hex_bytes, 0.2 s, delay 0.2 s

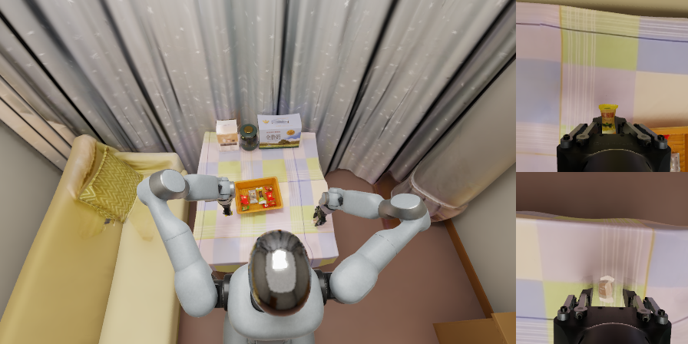R 301 1402 550, -15 99 -1, 4 -1 -100, 46. L -170 1311 563, -1 100 4, -9 -4 99, 20. Camera 1415, -1 85 53, 100 1 0

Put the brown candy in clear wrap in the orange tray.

7FF7F77F6800800800F7369DA9483B7B18027F5F8D
